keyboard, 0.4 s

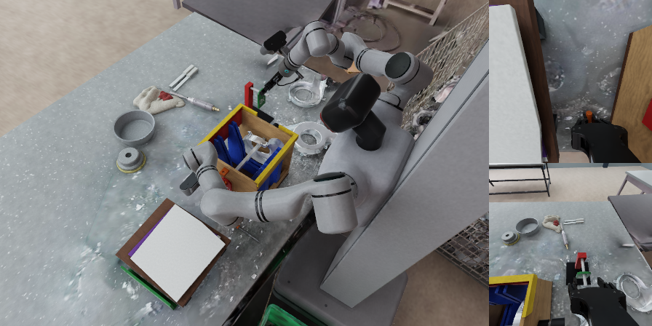R 88 860 910, -36 88 30, 64 0 77, 58. L -41 1064 467, 27 94 -20, 60 0 80, 14. Camera 1090, 0 83 56, 100 0 0

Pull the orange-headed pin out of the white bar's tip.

R> x1 L> f8 x14
